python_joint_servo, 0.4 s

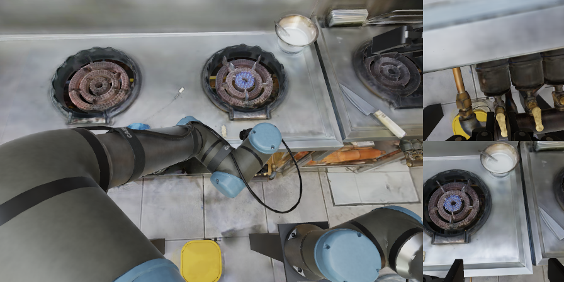R joints -74 -54 -110 -78 82 16, 376 -377 430, 49 -2 -87, -3 -100 0, 88. L joints -135 -114 -118 -39 90 -35, 262 -146 -23, 0 -1 -100, -18 -98 1, 16. Camera 70 -1 766, 37 -4 -93, -5 -100 2
right.servo_j([-1.287, -0.946, -1.926, -1.366, 1.437, 0.278])
right.gripper.move(0.088)
left.servo_j([-2.360, -1.996, -2.065, -0.679, 1.566, -0.617])
left.gripper.move(0.016)

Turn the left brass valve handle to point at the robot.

left.servo_j([-2.361, -1.996, -2.062, -0.689, 1.581, -0.323])
